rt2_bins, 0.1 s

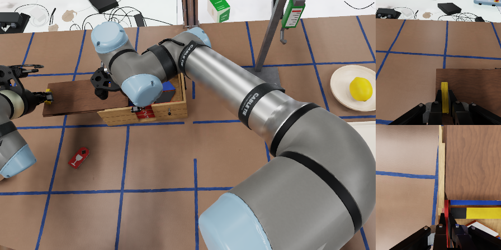R 574 170 97, 0 0 -100, 100 9 0, 7. L 606 481 136, 63 5 -77, 8 -100 0, 13. Camera 177 -12 798, 42 4 -91, -2 -100 -5

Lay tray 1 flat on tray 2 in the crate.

0 128 128 128 128 128 128 254 128 127 128 128 128 128 255
